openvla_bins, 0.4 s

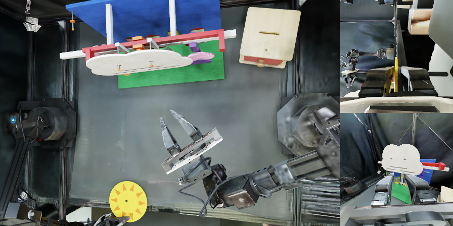R -3 11 565, -56 -83 -1, 82 -56 -16, 24. L -157 394 917, 94 -28 -21, 23 5 97, 5. Camera 875, -23 -5 -97

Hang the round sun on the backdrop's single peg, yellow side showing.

128 128 128 128 128 128 99 126 127 120 128 128 128 0
